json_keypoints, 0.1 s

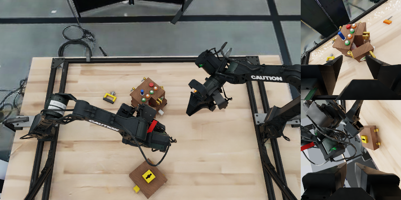R 23 -115 196, -69 66 -29, 0 -41 -91, 14. L 56 59 109, 76 -7 -64, -38 -85 -35, 59. Camera -309 19 1022, 42 1 -91, -1 -100 -1
{"right": {"points": [106.7, -193.7, 231.6, 23.5, -107.8, 212.1, 23.3, -121.9, 180.8]}, "left": {"points": [-35.9, 67.6, 186.3, 40.5, 24.9, 95.2, 70.6, 92.5, 123.1]}}

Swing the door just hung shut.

{"right": {"points": [106.8, -193.6, 231.8, 23.6, -107.7, 212.3, 23.4, -121.8, 180.9]}, "left": {"points": [-29.1, 65.2, 185.7, 47.8, 22.8, 94.9, 77.7, 90.1, 123.0]}}
